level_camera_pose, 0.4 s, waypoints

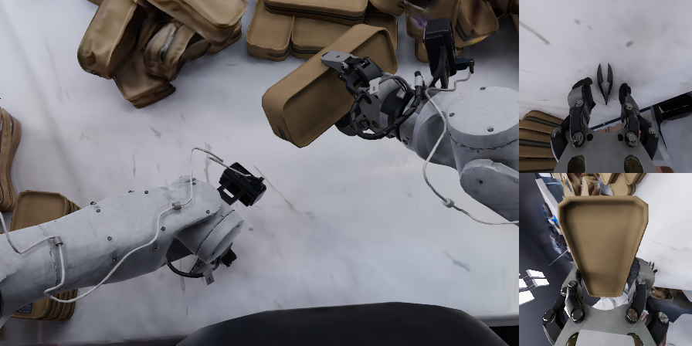R 102 751 314, -54 63 55, 36 77 -53, 85. L -80 1033 139, 0 100 -1, 76 -1 -64, 46. Camera 1051, 0 97 25, 100 0 0
R525688329446563555536577447085 L480758285500600499576499436046

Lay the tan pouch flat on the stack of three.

R524688327438557555539582459044 L480746287501600500577499436046
